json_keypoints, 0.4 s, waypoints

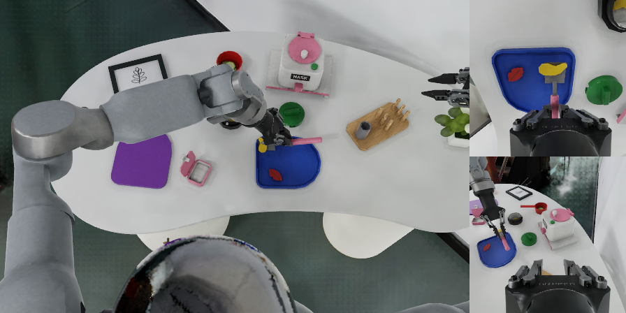R 563 -424 242, 37 68 -64, 88 -48 0, 35. L 505 -139 55, 1 -55 -84, 100 1 1, 14. Camera 2 -20 1143, 39 2 -92, 4 -100 0
{"right": {"points": [519.0, -505.4, 318.9, 539.1, -411.1, 242.3, 587.6, -437.5, 242.5]}, "left": {"points": [503.0, -73.3, 155.5, 521.4, -138.5, 55.1, 487.7, -139.0, 54.8]}}

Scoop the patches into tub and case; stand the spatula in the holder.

{"right": {"points": [518.8, -505.5, 319.1, 538.6, -411.1, 242.5, 587.8, -437.8, 242.6]}, "left": {"points": [513.5, -66.0, 158.3, 524.9, -131.2, 57.7, 504.9, -131.5, 57.6]}}
